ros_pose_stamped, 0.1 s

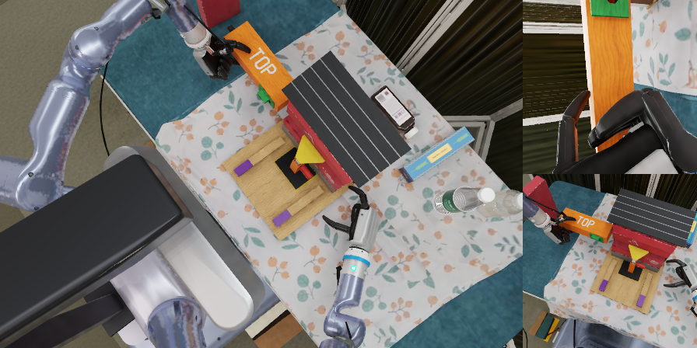R 462 -139 79, -13 97 -22, 98 16 12, 93, tips -35 39 129, -36 147 138, -33 84 80, -50 84 71, -68 90 65. L 505 314 135, 92 -28 -26, -25 7 -97, 49, tips 47 57 130, 50 126 138, 39 83 80, 54 85 69, 70 91 59. Camera 247 -77 1108, 10 12 -99, 78 -62 0
right_pose: {position: {x: 0.4624, y: -0.1385, z: 0.0787}, orientation: {x: -0.476, y: -0.618, z: -0.440, w: 0.444}}
right_gripper: {position: 0.0932}
right_thumb: {thumb_x: -0.0347, thumb_y: 0.0392, thumb_z: 0.1288}
right_index: {index_x: -0.0358, index_y: 0.1473, index_z: 0.1377}
right_middle: {middle_x: -0.0333, middle_y: 0.0840, middle_z: 0.0797}
right_ring: {ring_x: -0.0498, ring_y: 0.0842, ring_z: 0.0714}
right_little: {little_x: -0.0677, little_y: 0.0898, little_z: 0.0647}
left_pose: {position: {x: 0.5053, y: 0.3137, z: 0.1347}, orientation: {x: -0.473, y: 0.636, z: -0.490, w: 0.363}}
left_gripper: {position: 0.0492}
left_thumb: {thumb_x: 0.0468, thumb_y: 0.0566, thumb_z: 0.1303}
left_index: {index_x: 0.0504, index_y: 0.1262, index_z: 0.1380}
left_middle: {middle_x: 0.0394, middle_y: 0.0833, middle_z: 0.0798}
left_ring: {ring_x: 0.0540, ring_y: 0.0848, ring_z: 0.0686}
left_little: {little_x: 0.0699, little_y: 0.0913, little_z: 0.0590}

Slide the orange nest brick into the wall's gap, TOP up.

right_pose: {position: {x: 0.4632, y: -0.1331, z: 0.0784}, orientation: {x: -0.477, y: -0.619, z: -0.440, w: 0.443}}
right_gripper: {position: 0.0989}
right_thumb: {thumb_x: -0.0348, thumb_y: 0.0396, thumb_z: 0.1288}
right_index: {index_x: -0.0358, index_y: 0.1471, index_z: 0.1377}
right_middle: {middle_x: -0.0332, middle_y: 0.0840, middle_z: 0.0796}
right_ring: {ring_x: -0.0498, ring_y: 0.0842, ring_z: 0.0713}
left_pose: {position: {x: 0.5054, y: 0.3139, z: 0.1347}, orientation: {x: -0.472, y: 0.637, z: -0.489, w: 0.363}}
left_gripper: {position: 0.0000}
left_thumb: {thumb_x: 0.0468, thumb_y: 0.0565, thumb_z: 0.1303}
